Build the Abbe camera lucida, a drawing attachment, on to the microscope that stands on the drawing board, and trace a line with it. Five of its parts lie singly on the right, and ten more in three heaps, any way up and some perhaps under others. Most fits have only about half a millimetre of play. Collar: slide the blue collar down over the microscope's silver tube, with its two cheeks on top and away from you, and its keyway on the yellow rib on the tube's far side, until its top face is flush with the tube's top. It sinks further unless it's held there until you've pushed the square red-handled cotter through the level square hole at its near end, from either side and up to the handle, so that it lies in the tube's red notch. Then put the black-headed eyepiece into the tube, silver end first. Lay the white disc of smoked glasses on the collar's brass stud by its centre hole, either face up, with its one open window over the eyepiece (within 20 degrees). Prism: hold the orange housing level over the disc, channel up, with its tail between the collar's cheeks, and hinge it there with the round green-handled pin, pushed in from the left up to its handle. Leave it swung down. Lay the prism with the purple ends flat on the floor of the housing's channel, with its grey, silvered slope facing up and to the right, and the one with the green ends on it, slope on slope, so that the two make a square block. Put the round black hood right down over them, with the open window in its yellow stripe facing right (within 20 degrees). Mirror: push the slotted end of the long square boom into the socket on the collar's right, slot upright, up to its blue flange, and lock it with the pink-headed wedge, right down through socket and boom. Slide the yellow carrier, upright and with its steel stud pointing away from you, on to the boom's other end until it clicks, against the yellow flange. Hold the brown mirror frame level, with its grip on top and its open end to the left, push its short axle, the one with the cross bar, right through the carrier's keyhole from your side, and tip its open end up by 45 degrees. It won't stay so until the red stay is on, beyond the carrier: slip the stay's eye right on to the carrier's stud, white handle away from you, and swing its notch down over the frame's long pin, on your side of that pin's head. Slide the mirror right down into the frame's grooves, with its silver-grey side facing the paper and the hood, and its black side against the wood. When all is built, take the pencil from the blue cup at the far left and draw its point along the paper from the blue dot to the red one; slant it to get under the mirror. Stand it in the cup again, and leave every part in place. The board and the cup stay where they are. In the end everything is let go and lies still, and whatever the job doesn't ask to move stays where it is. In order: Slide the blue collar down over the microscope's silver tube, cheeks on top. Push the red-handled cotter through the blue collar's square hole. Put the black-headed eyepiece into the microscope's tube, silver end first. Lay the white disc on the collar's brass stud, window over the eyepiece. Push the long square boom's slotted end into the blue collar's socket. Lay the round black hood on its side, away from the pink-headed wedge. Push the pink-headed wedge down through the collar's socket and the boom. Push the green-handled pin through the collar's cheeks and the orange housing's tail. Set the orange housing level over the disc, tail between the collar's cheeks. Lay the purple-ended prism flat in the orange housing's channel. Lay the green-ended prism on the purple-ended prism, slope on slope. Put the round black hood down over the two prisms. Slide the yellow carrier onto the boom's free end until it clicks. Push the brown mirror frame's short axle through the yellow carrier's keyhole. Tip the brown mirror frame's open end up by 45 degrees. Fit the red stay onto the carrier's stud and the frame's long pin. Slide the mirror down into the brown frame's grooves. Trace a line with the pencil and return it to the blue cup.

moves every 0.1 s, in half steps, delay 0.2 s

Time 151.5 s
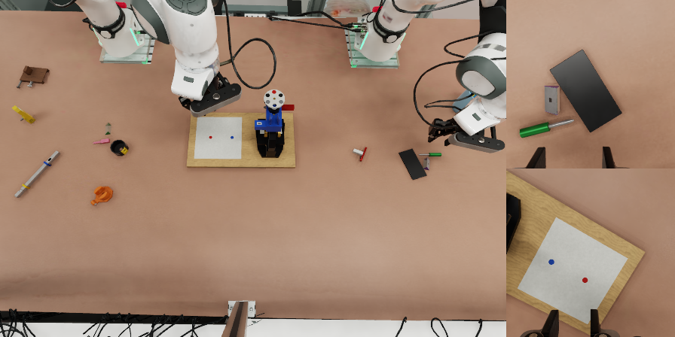C570 R469665354495600500413496452029e392563437 L651697346499600499403499526050e592570430

R434514502501518491500
R431514503500518493500
R430514502498518492500
R419516499498520492500
R437514501498516492500
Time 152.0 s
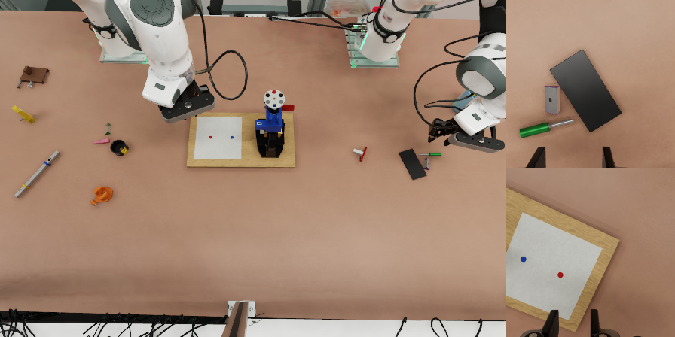C570 R455667352495600501408496460029e387560439 L651697346499600499403499526050e592570430

R433514504500518493500
R428516503498518492500
R419518499498520492500
R437514501498516492500
R433514504498516492500
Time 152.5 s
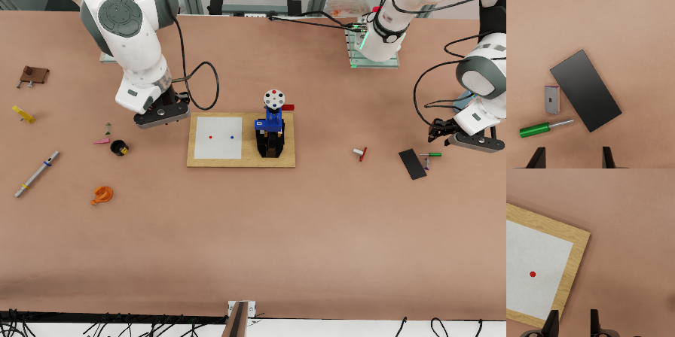C570 R441670349495600501405496469029e383559441 L651697346499600499403499526050e592570430

R431514503498518492500
R421518500498518492500
R438514503498516492500
R436516503498516492500
R433516504498516492500
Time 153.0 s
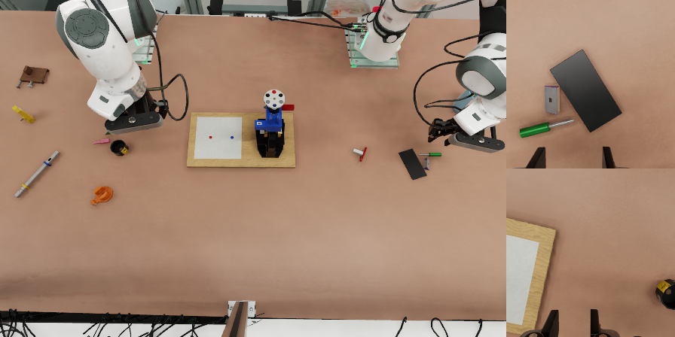C570 R427673347495600502402496478029e379557443 L651697346499600499403499526050e592570430

R421518503498518492500
R437514504496514492500
R435516505496514492500
R432516505496514492500
R420520502497516493500
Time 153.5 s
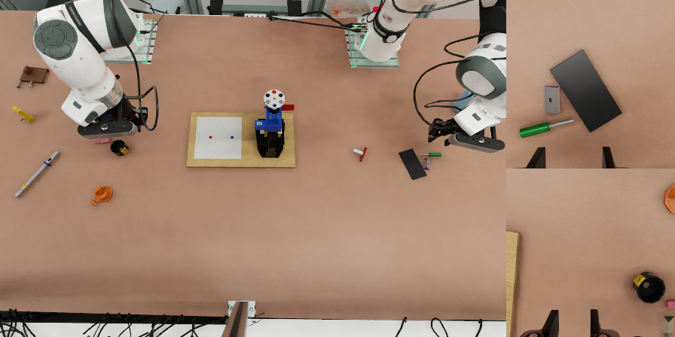C570 R413676345496600502401496488029e375557443 L651697346499600499403499526050e592570430

R437514504497512493500
R434516502497512493500
R431518503494512494500
R421522500494514494500
R437518504494510494500
